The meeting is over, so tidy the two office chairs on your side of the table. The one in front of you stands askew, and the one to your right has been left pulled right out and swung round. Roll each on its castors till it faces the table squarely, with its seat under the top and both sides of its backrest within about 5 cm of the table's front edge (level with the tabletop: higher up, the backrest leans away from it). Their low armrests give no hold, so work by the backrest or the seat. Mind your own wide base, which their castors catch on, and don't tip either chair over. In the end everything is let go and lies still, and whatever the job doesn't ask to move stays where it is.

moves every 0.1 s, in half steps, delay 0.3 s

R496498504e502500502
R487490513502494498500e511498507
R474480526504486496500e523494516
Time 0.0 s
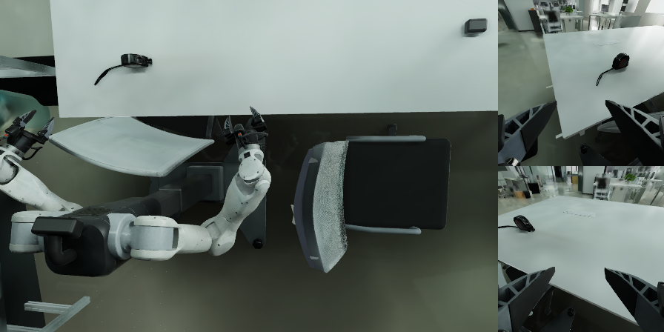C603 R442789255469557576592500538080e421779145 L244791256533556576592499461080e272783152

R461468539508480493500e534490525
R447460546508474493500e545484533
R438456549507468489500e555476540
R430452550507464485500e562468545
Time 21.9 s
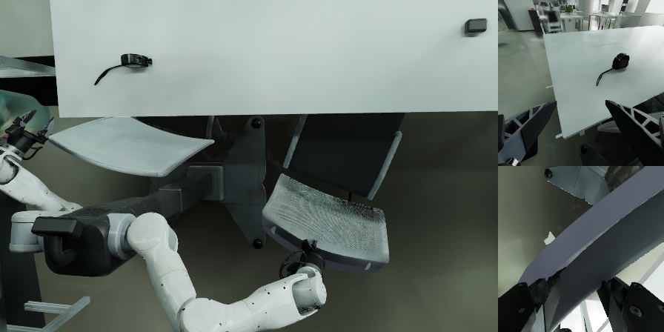C603 R511789140514597520463487592037e439679124 L244791256533556576592499461080e272783152

R506500520502494500490
R506500520502494500490
R506500520
R506500520
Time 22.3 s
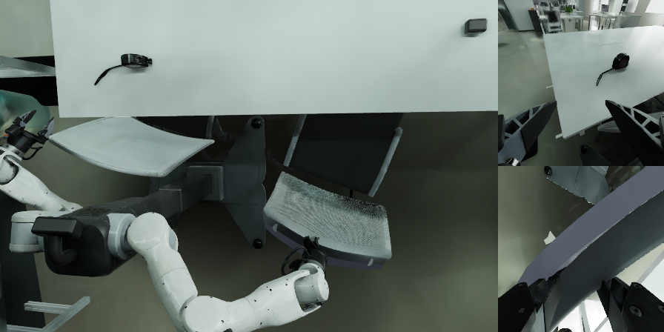C603 R513789143514597520461486591037e440679125 L244791256533556576592499461080e272783152

R506500522502494500490
R506500520
R504500520
R504500520
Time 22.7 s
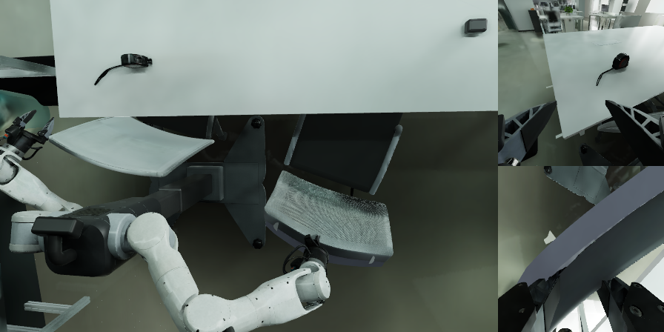C603 R514789144514597521460486591037e441680126 L244791256533556576592499461080e272783152

R506500520502496498490
R506500520
R506500520500494500490
R503500518
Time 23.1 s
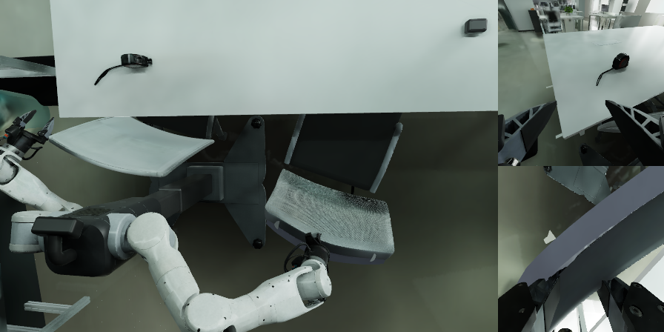C603 R515789146515597521459486590037e442680126 L244791256533556576592499461080e272783152

R501500514
R499500510
R499500508
R499500508
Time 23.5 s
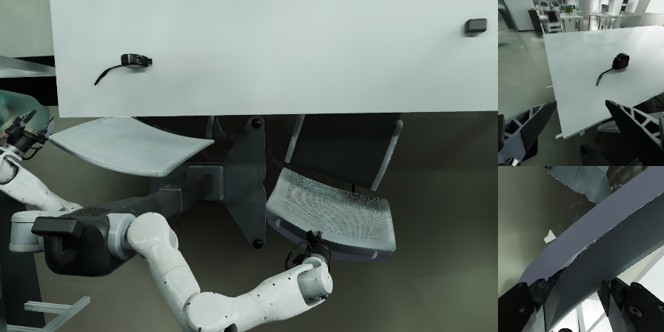C603 R516789148515597521458487590036e442680127 L244791256533556576592499461080e272783152

R498500506
R498500506
R498500506
R500500506
R500500506
R498500506
R498500506
R498500506
R498500506
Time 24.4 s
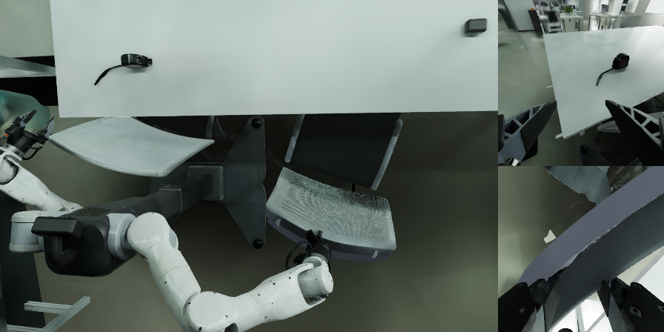C603 R516789148515597521457487589036e443680127 L244791256533556576592499461080e272783152

R509500513502496500490
R517500519
R524500524502494498490
R526500528502494498490
R526500528502494498490
R526500528502494498490
R524500526502494498490
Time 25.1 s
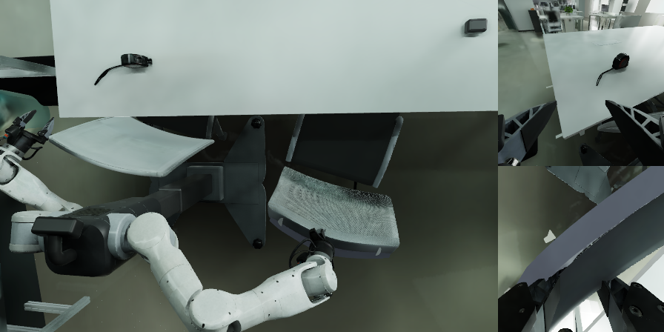C603 R519789151514597522455487588036e445682129 L244791256533556576592499461080e272783152

R524502524
R526500524502496498490
R526500526502494498490
R524500526502494498490
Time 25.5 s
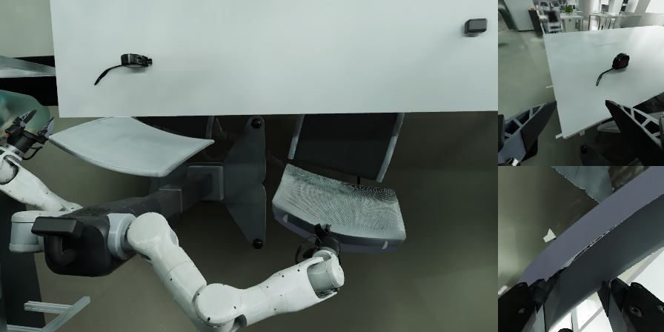C603 R524789155515596523452486587036e448684131 L244791256533556576592499461080e272783152

R524500526
R520500529502496498490
R518500531e516508527
R519500533502496500490e516506529
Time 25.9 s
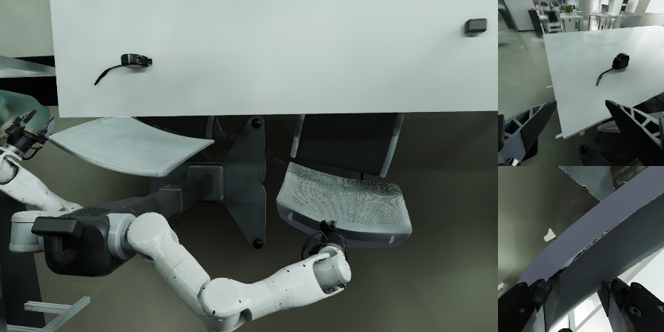C603 R528789159515596524450487585036e451687134 L244791256533556576592499461080e272783152

R519502533
R519500533502496498490
R517500533
R516500531502496498490
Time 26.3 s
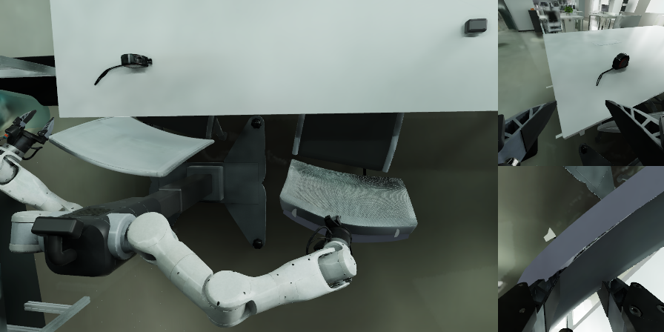C603 R532789163515596524448487584036e453689138 L244791256533556576592499461080e272783152

R516500529
R512500531
R509500533
R509500535502502500490e508502525
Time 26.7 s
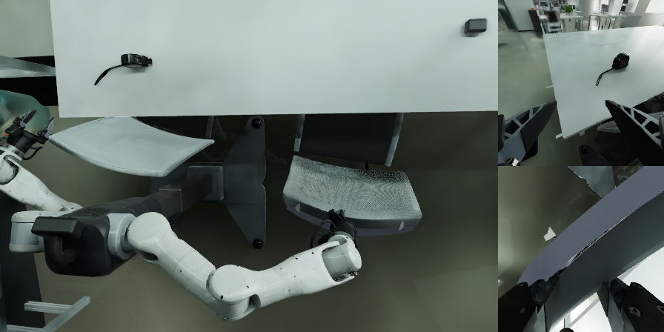C603 R535789169515596525446487583035e455691141 L244791256533556576592499461080e272783152

R509500535e508500525
R509500533
R509500533500502500490
R509500533
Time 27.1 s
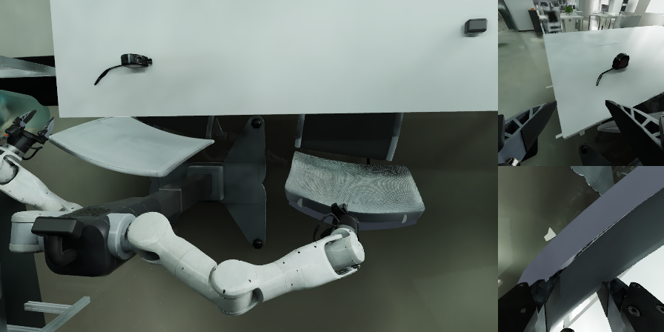C603 R537789174516595525447486584035e457692144 L244791256533556576592499461080e272783152

R508500531502502498490
R505500534502504498490
R501500534502506500490e503494518
R499500536502508500490e504494522
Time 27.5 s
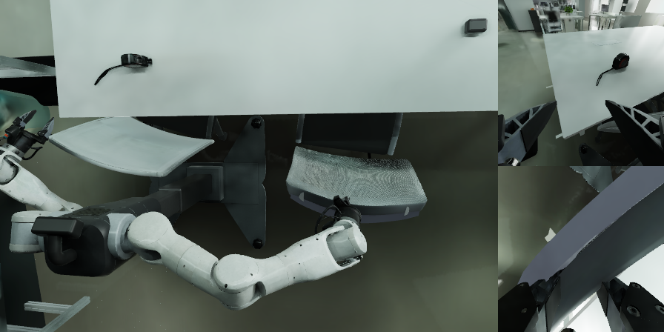C603 R538789180516596525448487585034e458693147 L244791256533556576592499461080e272783152

R499500536502508500490
R499500536502506500490
R501500534502506500490
R501500534500508500490
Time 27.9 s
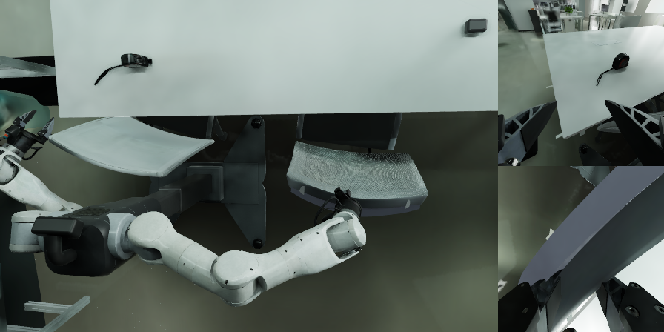C603 R539789186518595524453487587033e458693149 L244791256533556576592499461080e272783152

R499500534502508500490
R499498536502506502490
R499498536502508502490e504498522
R499500538502508500490e502496524
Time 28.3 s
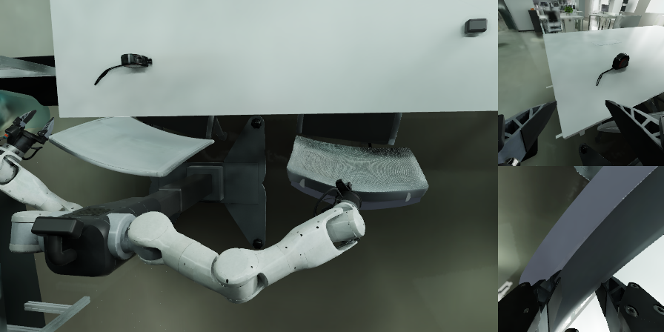C603 R539789191520595523458487590032e459693151 L244791256533556576592499461080e272783152

R501500534502508498490
R500500532500508500490
R500498530500508500490
R500498532502508500490
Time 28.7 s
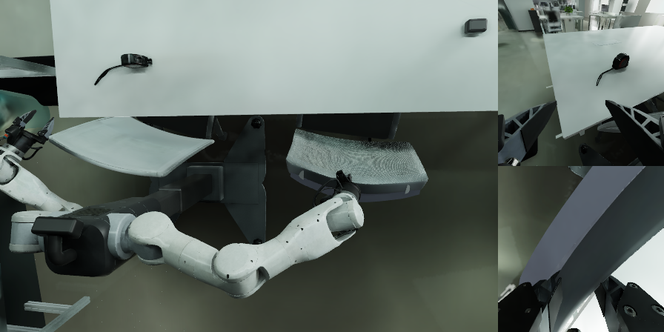C603 R539789199521595523464486592030e460694154 L244791256533556576592499461080e272783152

R501498534502508500490
R502498524
R502498526502506500490
R502498526502510500490
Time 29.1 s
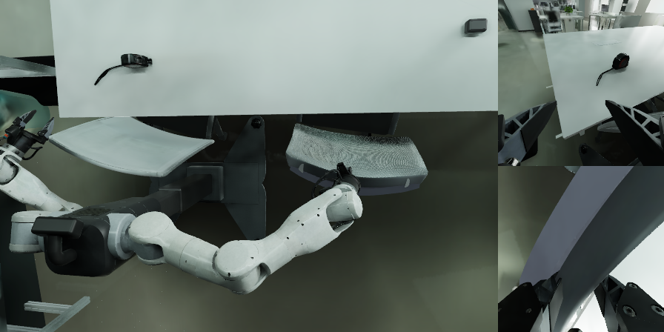C603 R538789203522595520469487594030e460695156 L244791256533556576592499461080e272783152

R502498532502510498490
R501498534502508498490
R499498534502508500490
R500498532504508502490
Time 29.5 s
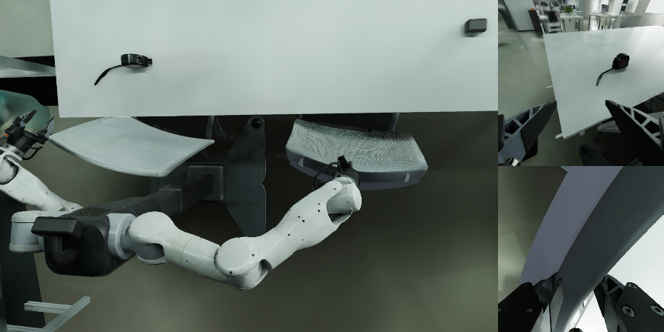C603 R539789208523595519474487596029e461696157 L244791256533556576592499461080e272783152

R502498526504508500490
R504498522502508500490e501504514
R503498516
R503500514500504498490
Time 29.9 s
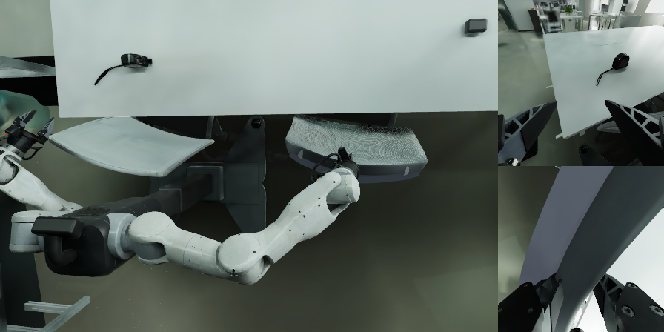C603 R538789213524595518479487597028e462699159 L244791256533556576592499461080e272783152

R503498512500506498490
R503498514500506500490
R501498518502506500490
R500498520504506500490
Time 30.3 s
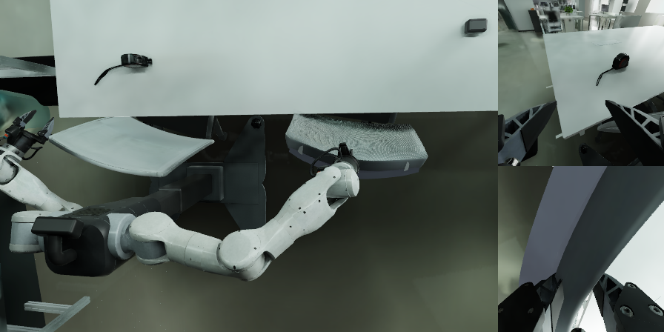C603 R538789216525595517483487598028e462700161 L244791256533556576592499461080e272783152

R498498522506504502490
R496496524506502502490
R496496526506504502490
R494498529506504502490
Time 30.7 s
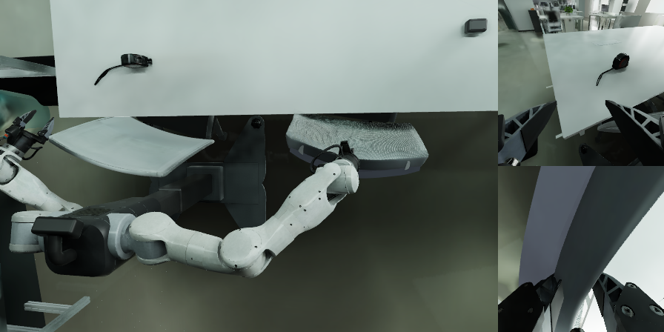C603 R539789217527595514487489599028e462701162 L244791256533556576592499461080e272783152

R494498531506504502490
R492496533508502503490
R491496535508502503490
R489496535508502503490
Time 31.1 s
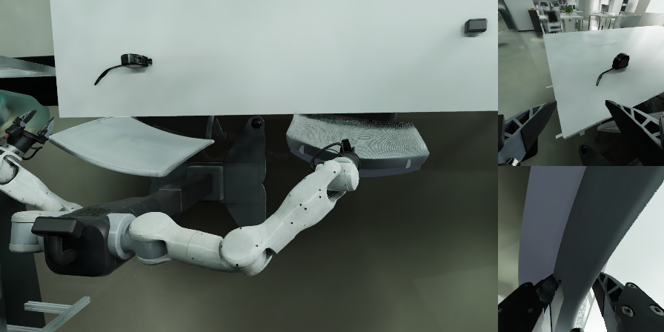C603 R540789218528595512490490599028e463703163 L244791256533556576592499461080e272783152

R489498537510502503490
R489496535510500503490
R488496533510498503490
R486496531510498503490
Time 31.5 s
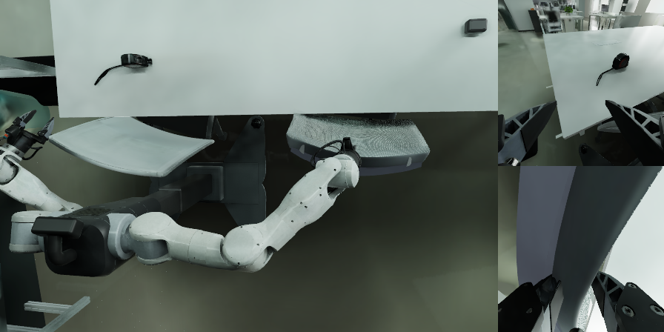C603 R540789219529595510493491599029e463705164 L244791256533556576592499461080e272783152

R486496529508498503490
R486496529508498503490
R488496529508498503490
R488496529510498503490
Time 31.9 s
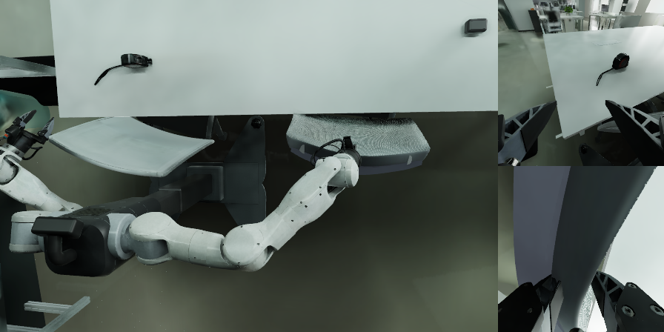C603 R540789219529595510494491599029e463705164 L244791256533556576592499461080e272783152

R488496529510496505490
R488496527508496505490
R488496527508498503490
R488496527508498503490
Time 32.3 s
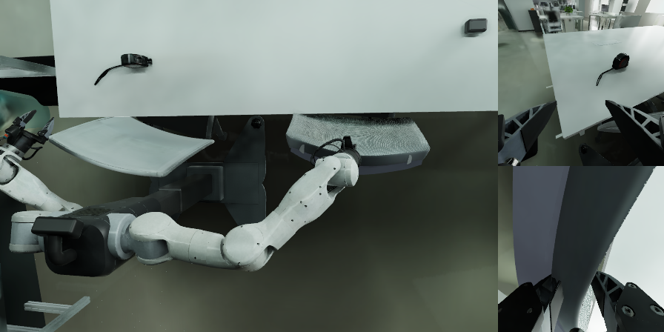C603 R540789219529595510494491599029e463705164 L244791256533556576592499461080e272783152

R488496525508498503490
R488496525508498503490
R488496525508498503490
R488496525508498503490
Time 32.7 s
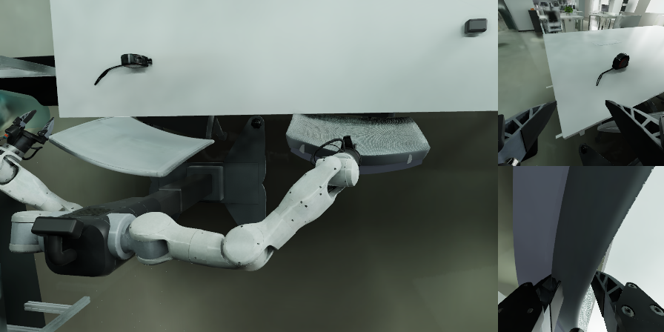C603 R540789220529595511494491599029e463705164 L244791256533556576592499461080e272783152

R488496525508498503490
R488496525508498503490
R488496525508498503490
R496496526508496503490
R502496526508494501490
R506498526510496501490
R506498522508496501490
R507498517506496502490
R507498513506498500490
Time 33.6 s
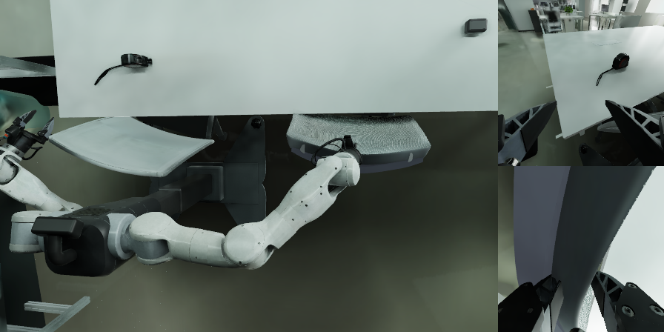C603 R541789221528595512492490599028e463707164 L244791256533556576592499461080e272783152

R507498512
R509498509504498500490
R511498507
R511498507
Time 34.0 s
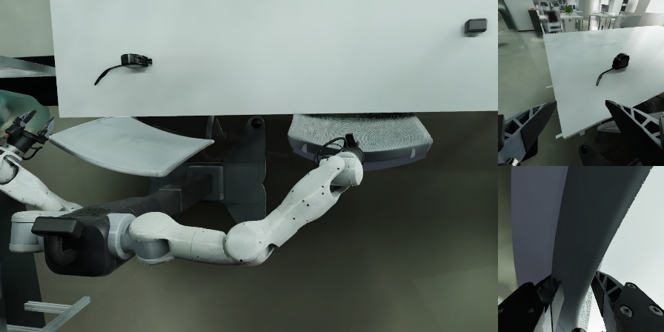C603 R543789222528595515490488599027e463709165 L244791256533556576592499461080e272783152

R510498505504498500490
R510498505
R510498503
R512498501502500498490
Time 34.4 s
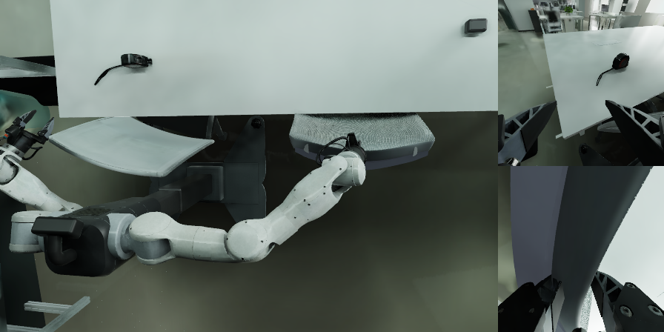C603 R544789223528595516488487598027e464712166 L244791256533556576592499461080e272783152

R512498501
R512498501500500498490
R508498499
R506498500
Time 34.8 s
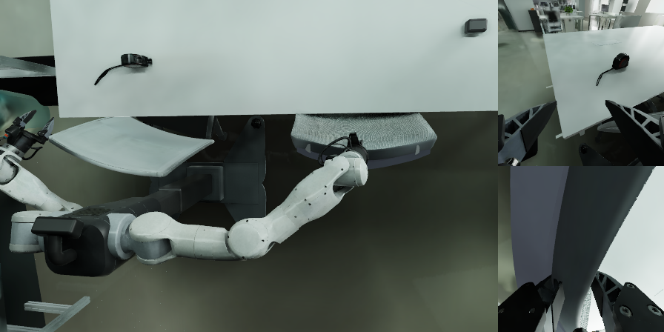C603 R546789224528594517486486598026e464714167 L244791256533556576592499461080e272783152

R504498498
R504498498
R504496498
R504498498
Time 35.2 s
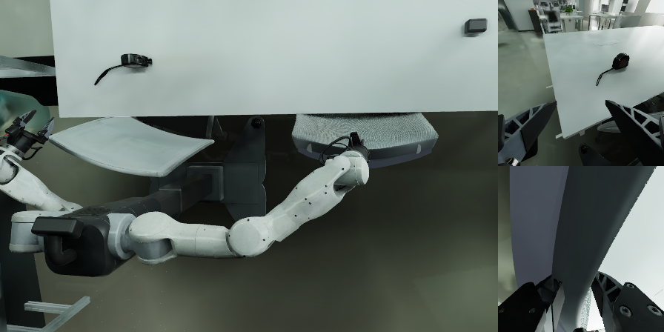C603 R547789224529594517486487598026e464715168 L244791256533556576592499461080e272783152

R504498498
R504498498
hold
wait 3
R502498498500500500540
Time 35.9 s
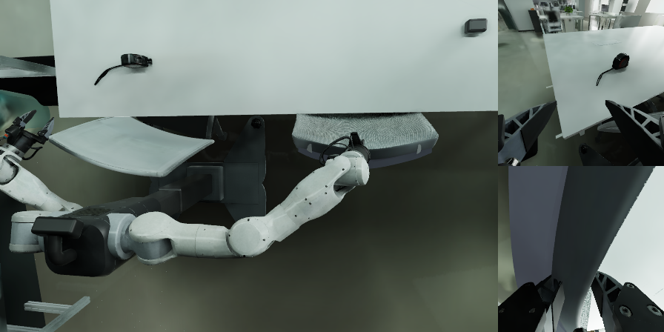C603 R547789224529594517486486598026e464716168 L244791256533556576592499461080e272783152

R502498498500500500540
R500498500500500500534
R498500502502498500514
hold
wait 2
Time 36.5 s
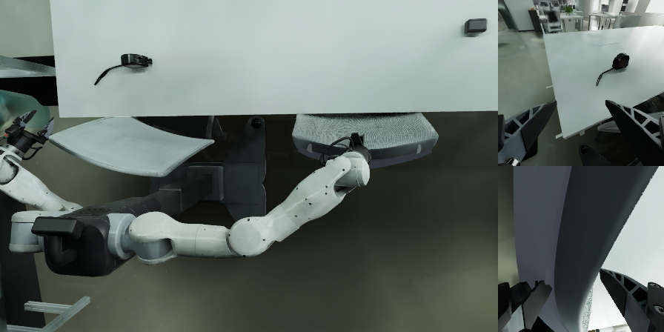C603 R547789224529594517486486598064e464716168 L244791256533556576592499461080e272783152

hold
hold
hold
hold
hold
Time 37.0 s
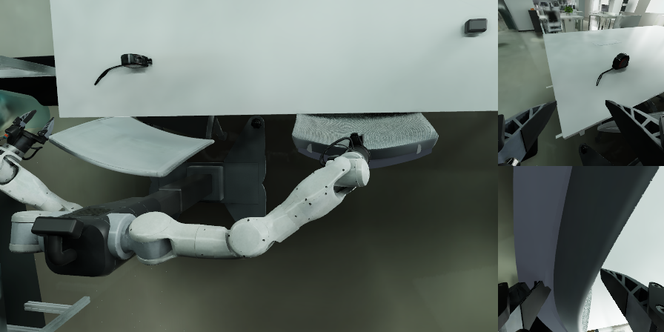C603 R547789224529594518486486598065e464715168 L244791256533556576592499461080e272783152

R496488498
R492476497
R495468492
R497468490
R495468490
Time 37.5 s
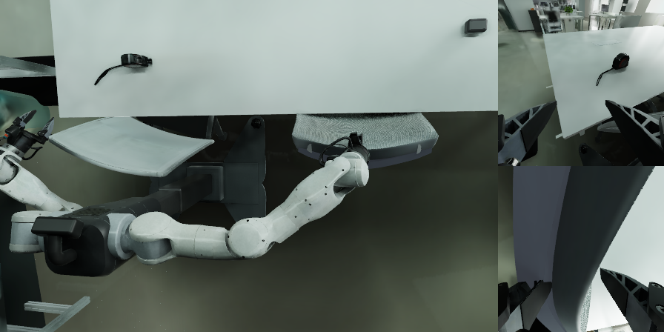C603 R546788224528594518486485598065e464713167 L244791256533556576592499461080e272783152

R493468492
R495468492
R496472494
R493472492498502500500
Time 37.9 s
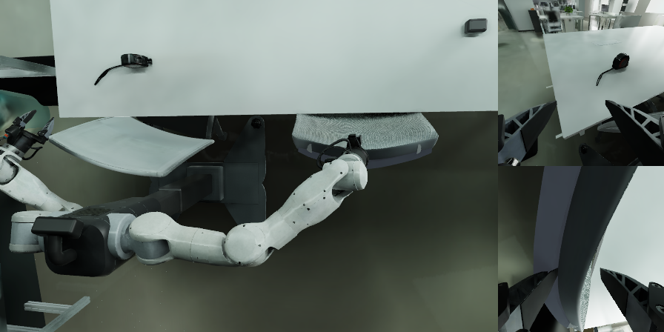C603 R545782223528594518486485598065e463707165 L244791256533556576592499461080e272783152

R487472493
R488472495500502502500
R487470493
R487470493500502502500
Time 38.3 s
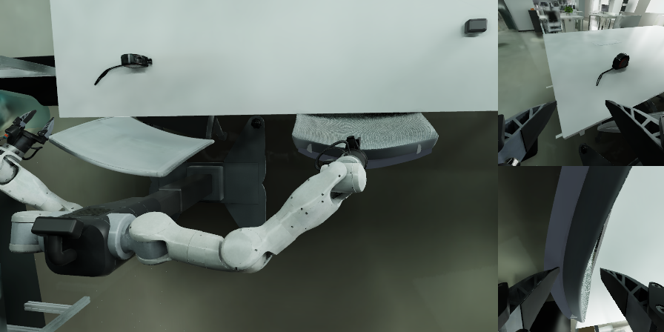C603 R543777222528594517486487598065e462702163 L244791256533556576592499461080e272783152

R487470491
R489474493
R485480493500502504500
R479482492500504506500
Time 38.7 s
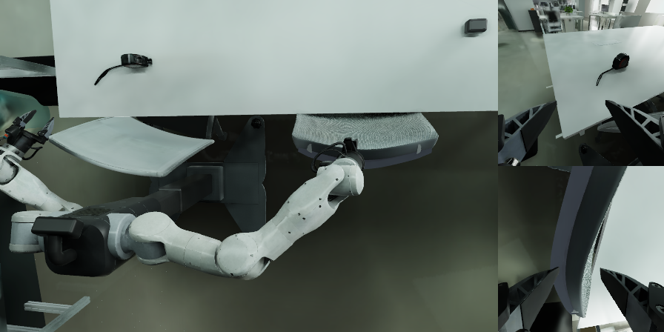C603 R540773220527595516488487598065e461698160 L244791256533556576592499461080e272783152

R475484492500504506500
R477482490498504506500
R477482490498504506500
R477484492500504506500
